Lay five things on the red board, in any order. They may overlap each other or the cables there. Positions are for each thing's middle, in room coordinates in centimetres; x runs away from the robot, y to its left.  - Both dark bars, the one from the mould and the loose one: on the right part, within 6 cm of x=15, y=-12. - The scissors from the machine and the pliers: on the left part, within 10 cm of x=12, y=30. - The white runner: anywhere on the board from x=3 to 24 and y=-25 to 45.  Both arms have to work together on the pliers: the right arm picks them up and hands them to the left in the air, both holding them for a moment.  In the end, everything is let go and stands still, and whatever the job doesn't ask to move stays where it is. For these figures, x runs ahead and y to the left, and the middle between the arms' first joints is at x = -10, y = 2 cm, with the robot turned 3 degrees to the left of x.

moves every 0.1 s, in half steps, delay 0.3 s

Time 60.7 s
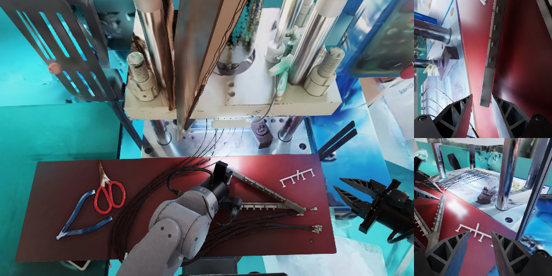C564 R577648287437541566572500569024e613550216 L515667302546561564483577439023e439654204

hold
hold
hold
hold
L494498491500508500500
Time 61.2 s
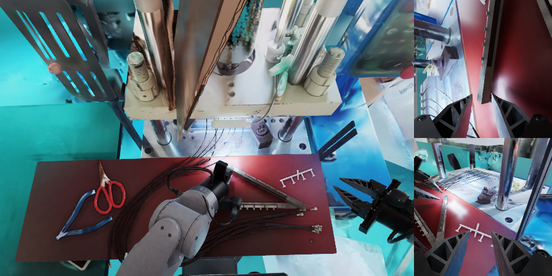C564 R577648287437541566572500569024e613550216 L515667302546561564483577439023e439654204

L489496485500516500500
L476478493506516492500
L470462501509512484500
L461448516512504477500
L463438528514500470500
L467450526512496477500
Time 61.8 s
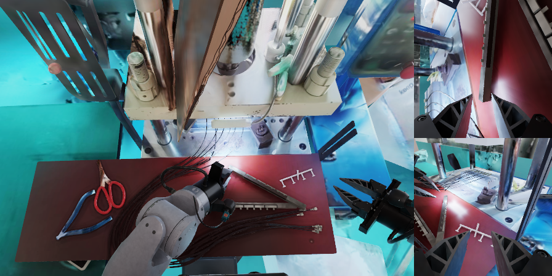C564 R577648287437541566572500569024e613550216 L513664300555558560481579442023e434652203

L473464520508496481500
L487484508504500491500
L490498503
hold
hold
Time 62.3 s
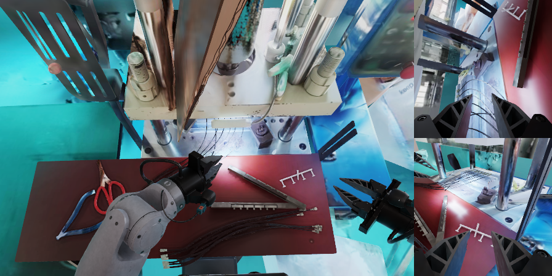C564 R577648287437541566572500569024e613550216 L507651305566539564498587450023e428649199

hold
hold
hold
hold
hold
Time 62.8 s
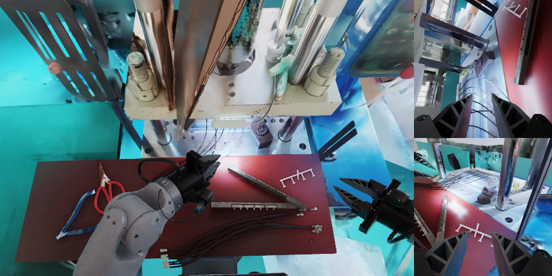C564 R577648287437541566572500569024e613550216 L506651305566539565498587450023e428649198

hold
hold
hold
hold
hold
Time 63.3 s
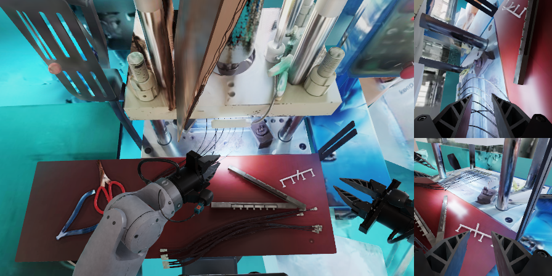C564 R577648287437541566572500569024e613550216 L506651305566539565498587450023e428649198

hold
hold
hold
hold
hold
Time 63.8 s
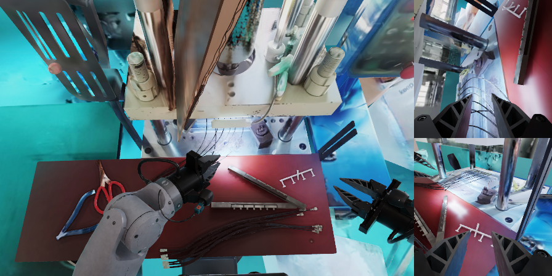C564 R577648287437541566572500569024e613550216 L506651305566539565498587450023e428649198

done
